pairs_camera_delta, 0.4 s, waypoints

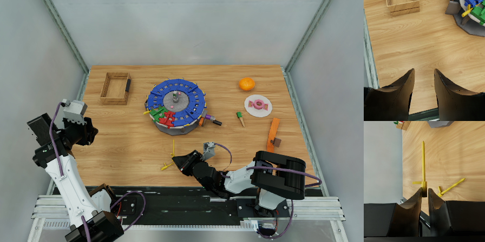R -24 160 909, -57 -51 64, 48 43 77, 9. L -341 32 817, 22 -43 88, 97 21 -14, 33. Camera 941, -2 -50 -86

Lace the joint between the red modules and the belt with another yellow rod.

R: position x=-17 y=-34 z=-17 rotation rx=+0.2 ry=-7.0 rz=+10.9 grip=-9 | L: position x=+0 y=+0 z=+0 rotation rx=-0.1 ry=+0.1 rz=-0.1 grip=+1
